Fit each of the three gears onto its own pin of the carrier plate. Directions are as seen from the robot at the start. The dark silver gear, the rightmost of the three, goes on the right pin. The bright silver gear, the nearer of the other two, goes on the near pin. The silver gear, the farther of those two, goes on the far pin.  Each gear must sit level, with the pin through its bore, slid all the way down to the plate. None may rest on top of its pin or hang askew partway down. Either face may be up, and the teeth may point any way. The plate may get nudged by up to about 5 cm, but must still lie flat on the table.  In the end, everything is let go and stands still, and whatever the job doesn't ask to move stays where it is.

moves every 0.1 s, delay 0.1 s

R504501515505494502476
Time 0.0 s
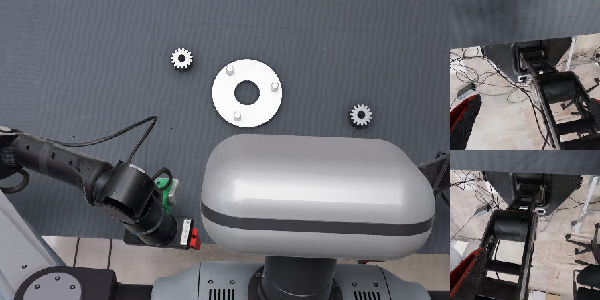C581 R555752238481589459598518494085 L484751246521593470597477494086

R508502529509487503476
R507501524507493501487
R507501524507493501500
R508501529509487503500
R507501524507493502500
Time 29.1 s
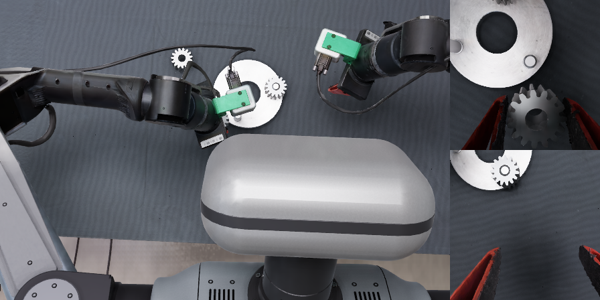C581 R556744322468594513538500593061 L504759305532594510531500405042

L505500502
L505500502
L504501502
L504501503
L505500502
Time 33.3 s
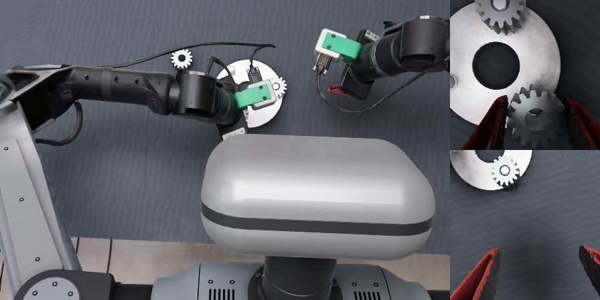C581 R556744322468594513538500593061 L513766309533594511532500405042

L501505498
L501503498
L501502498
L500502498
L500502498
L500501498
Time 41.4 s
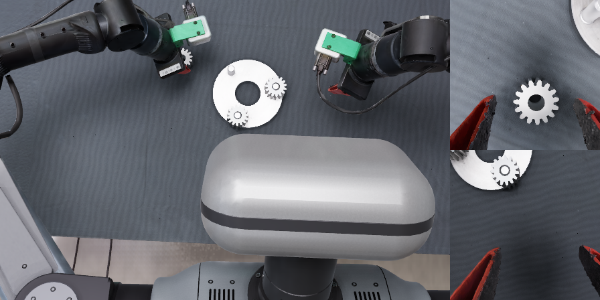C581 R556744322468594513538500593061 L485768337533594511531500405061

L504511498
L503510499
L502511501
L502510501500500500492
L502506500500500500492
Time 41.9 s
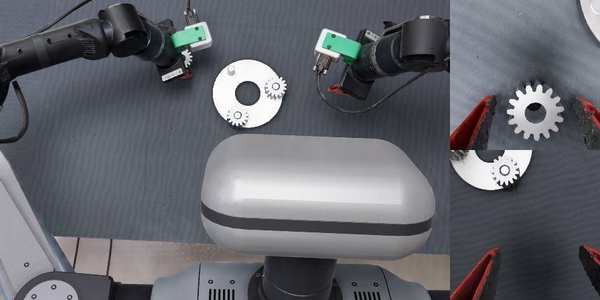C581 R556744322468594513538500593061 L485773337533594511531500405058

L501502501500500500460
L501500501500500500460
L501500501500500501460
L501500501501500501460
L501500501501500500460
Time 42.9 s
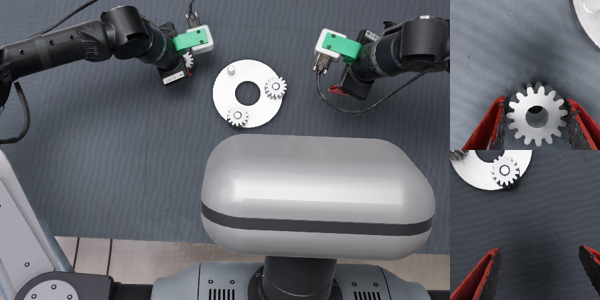C581 R556744322468594513538500593061 L486771336532594510531499405042

L501482504
L502481502
L504479503
L504479503
L504479503
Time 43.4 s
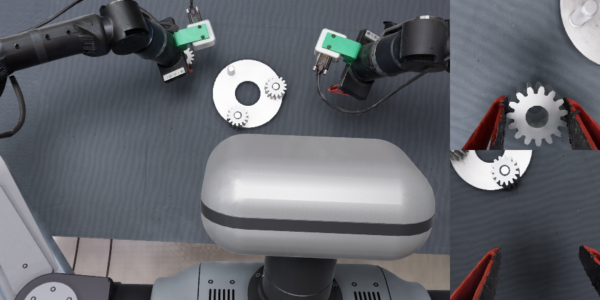C581 R556744322468594513538500593061 L487764335532594510531499405042

L504479502
L503481503
L506486501
L510489499
L514491497
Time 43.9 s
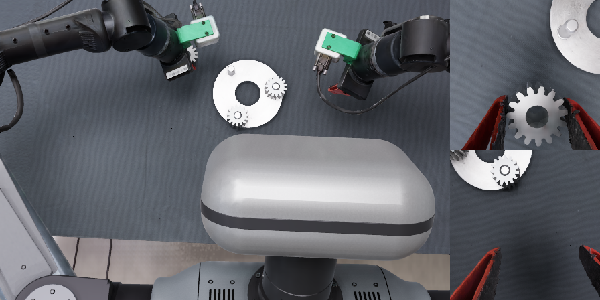C581 R556744322468594513538500593061 L489759334532594510532499405042

L516491497
L516491498
L514492498
L513492499
L512492499
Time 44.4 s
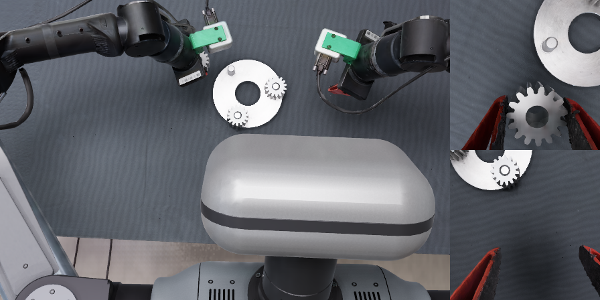C581 R556744322468594513538500593061 L495758331532594510532499405042

L509493500
L508496501
L507498502
L507500502
L506501501
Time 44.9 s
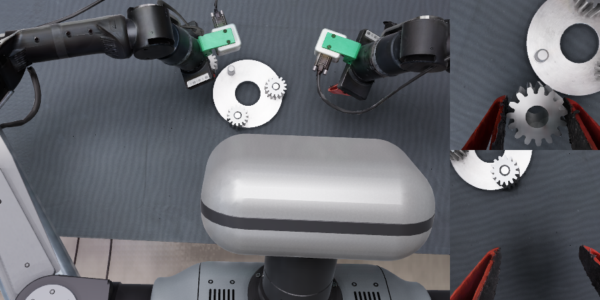C581 R556744322468594513538500593061 L498758330533594510531499405042

L506501500
L506501501
L505501502
L505501501
L504501501
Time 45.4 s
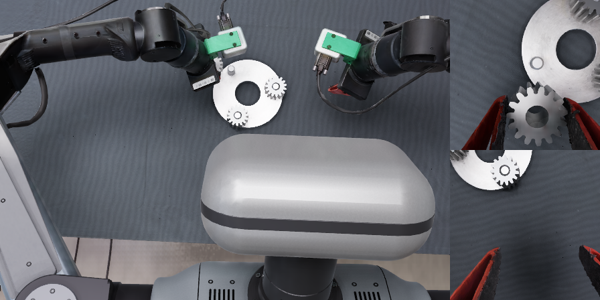C581 R556744322468594513538500593061 L500759330533594510531499405042

L504501501
L504500501
L505500501
L505500501
L505501502
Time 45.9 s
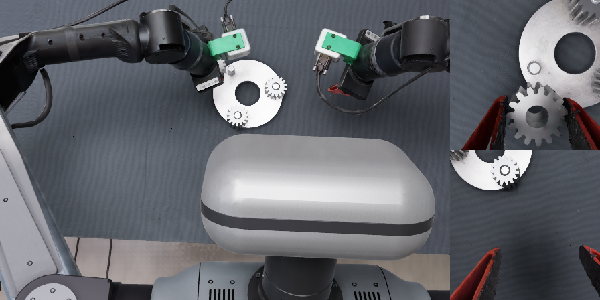C581 R556744322468594513538500593061 L502760329533594510531499405042

L505501502
L504500501
L503499501
L501498502
L501498502
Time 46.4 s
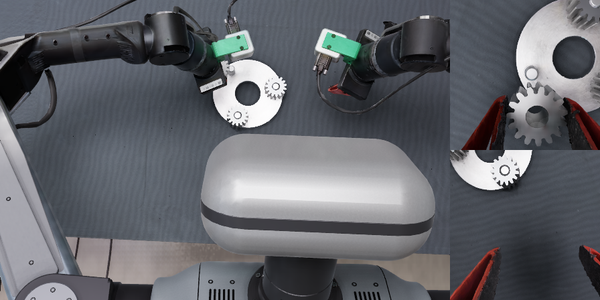C581 R556744322468594513538500593061 L503761329533594510531500405042

L501498502
L501498502
L500498502
L500498502
L500498501
L500498501
L500499502
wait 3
L504501500
L507502501
L509502500
L509504500
L508505501
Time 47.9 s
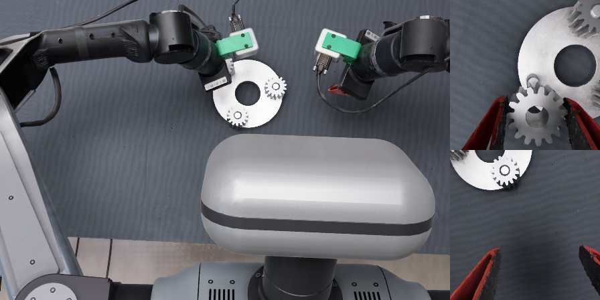C581 R556744322468594513538500593061 L506761331533594511531500405042

L507505500
L506505499
L505506498
L503505498
L503505497
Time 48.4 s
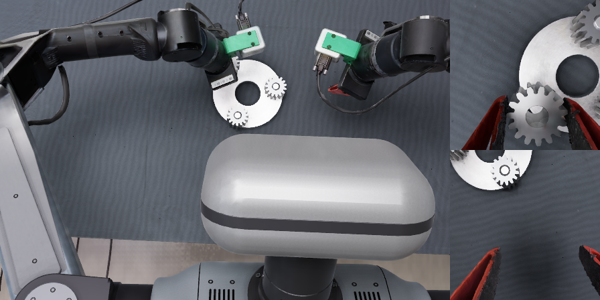C581 R556744322468594513538500593061 L508762332533594511531501405042

L503505498
L504506498
L503506498
L502506497
L501506497
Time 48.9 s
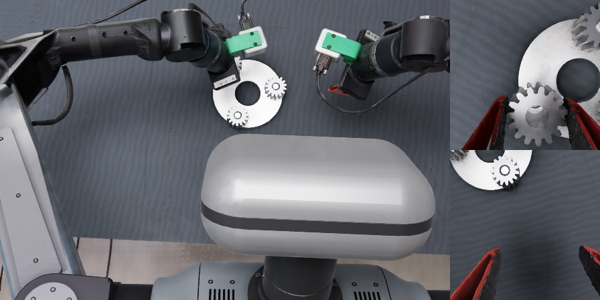C581 R556744322468594513538500593061 L509763332533594511531500405042

L501506497
L501505497
L501505497
L501505498
L501506498
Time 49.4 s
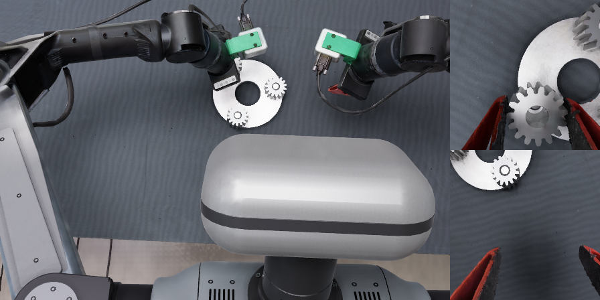C581 R556744322468594513538500593061 L509765332533594511532500405042

L501507498
L501507497
L501507497
L501506498
L500505498
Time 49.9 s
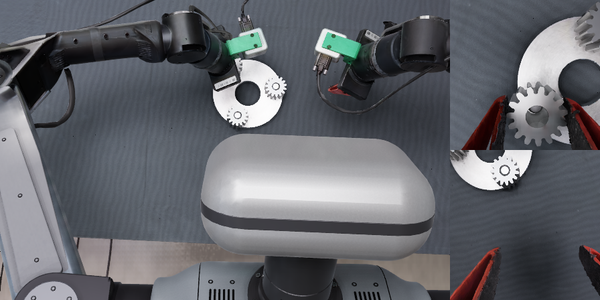C581 R556744322468594513538500593061 L509766332533594511531500405042

L500504499
L500503498
L500503498
L500502498
L501502498
L500501499
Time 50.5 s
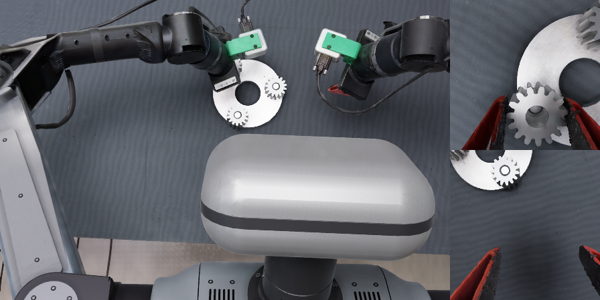C581 R556744322468594513538500593061 L509767332533594511531500405042

L500501499
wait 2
L500503499
L500505500
L500508500
L501510500
L501508499
L501506499
L500503500500500500520
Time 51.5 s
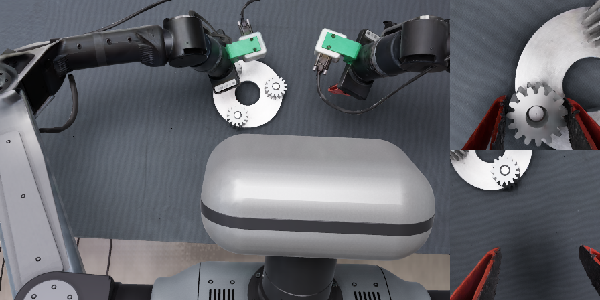C581 R556744322468594513538500593061 L509771332533594511531500405042

L500502500499500500520
L500500500500500500517
hold
hold
hold
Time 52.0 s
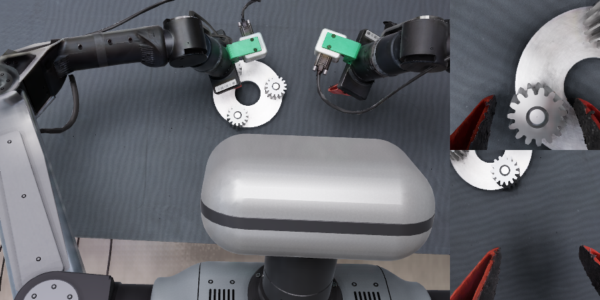C581 R556744322468594513538500593061 L510771332533594511531500405061

hold
L499495500
L498489499
L498484500
L497483501
L497486502
L495487501
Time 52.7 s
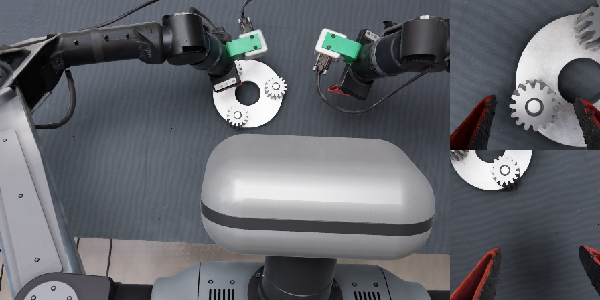C581 R556744322468594513538500593061 L509765332533594511531500405061

L494486499
L493485499
L492484499
L492484499
L492484500
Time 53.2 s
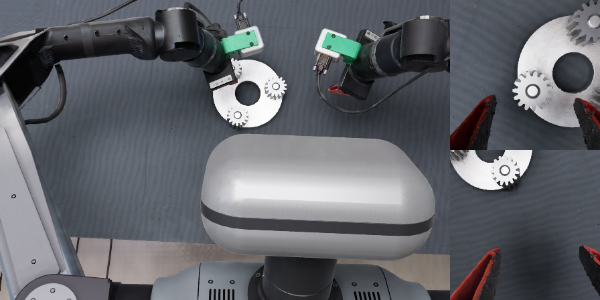C581 R556744322468594513538500593061 L507759331533594511531500405061

L493487500
L493488500
L492487499
L491485499
L491485499
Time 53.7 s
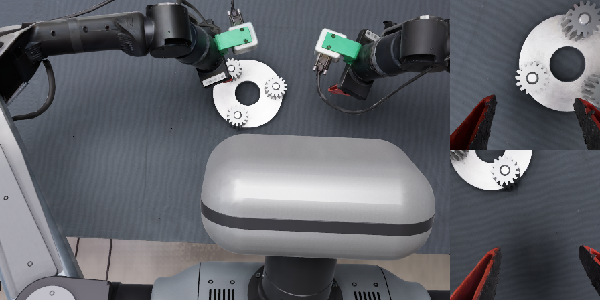C581 R556744322468594513538500593061 L504753330533594511531500405061

L491485499
L491485498
L492487499
L495493501
L497497501
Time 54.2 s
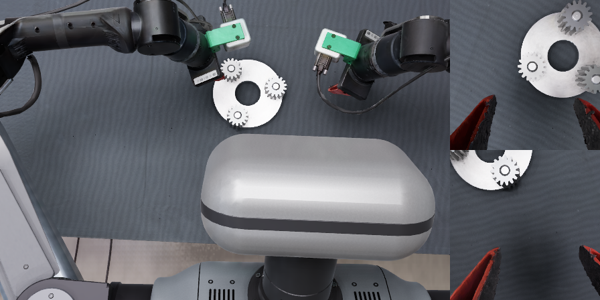C581 R556744322468594513538500593061 L501747330533594511531501405061

hold
hold
hold
hold
hold
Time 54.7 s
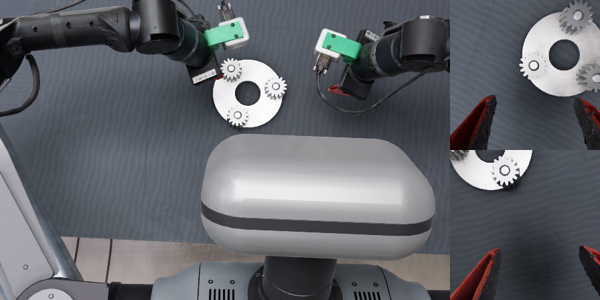C581 R556744322468594513538500593061 L501747330533594511531500405061

hold
hold
hold
hold
hold
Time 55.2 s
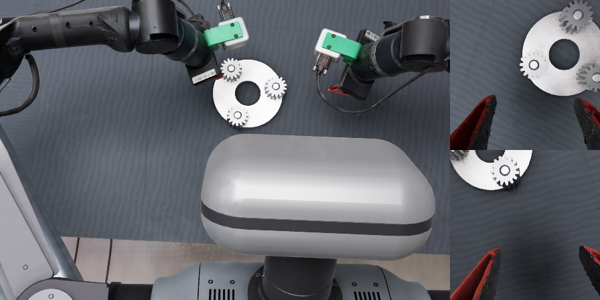C581 R556744322468594513538500593061 L500747330533594511531500405061

hold
hold
hold
hold
hold
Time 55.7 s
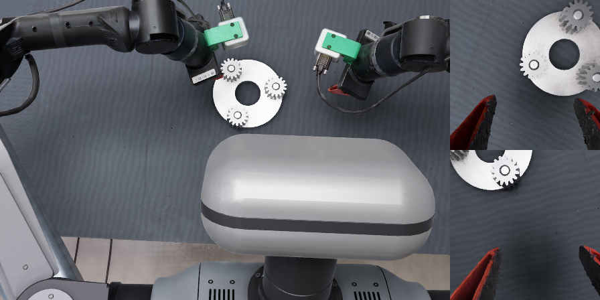C581 R556744322468594513538500593061 L500747330533594511531500405061

done
